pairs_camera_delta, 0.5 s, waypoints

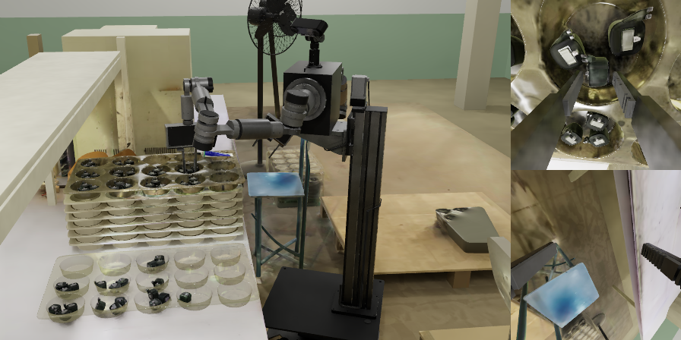R 35 -99 2787, -52 73 44, -80 -60 4, 92. L -235 1 2028, 0 94 34, 97 -9 24, 33. Base. Head 59 43. Camera 921, 0 -94 -34

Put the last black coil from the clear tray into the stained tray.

R: position x=+0 y=+0 z=+0 rotation rx=+0.1 ry=+0.0 rz=-0.4 | L: position x=+1 y=-31 z=-13 rotation rx=+0.1 ry=+0.2 rz=-0.1 grip=-4 | base forward=+0 left=+0 turn_left=+0.0
